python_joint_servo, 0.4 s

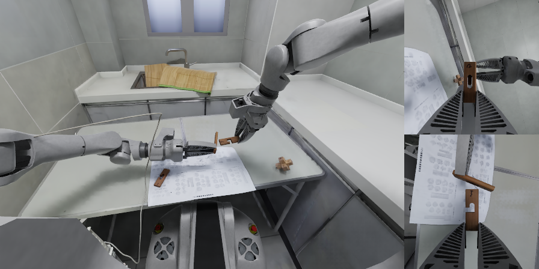R joints 43 -42 -137 -114 43 -31 36, 299 -129 146, 28 16 -95, 91 26 32, 26. L joints 25 51 93 -73 -113 33 -56, 248 -15 130, 11 -99 -6, -30 -9 95, 26. Base. Camera -237 25 554, 81 0 -59, 1 -100 1
right.servo_j([0.744, -0.733, -2.387, -1.988, 0.750, -0.548, 0.624])
right.gripper.move(0.026)
left.servo_j([0.443, 0.899, 1.618, -1.269, -1.977, 0.571, -0.969])
left.gripper.move(0.026)
base.move(0.000, 0.000, 0.000)

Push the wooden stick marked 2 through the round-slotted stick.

right.servo_j([0.744, -0.724, -2.378, -1.993, 0.761, -0.559, 0.619])
right.gripper.move(0.000)
left.servo_j([0.455, 0.898, 1.616, -1.267, -1.982, 0.557, -0.975])
left.gripper.move(0.000)
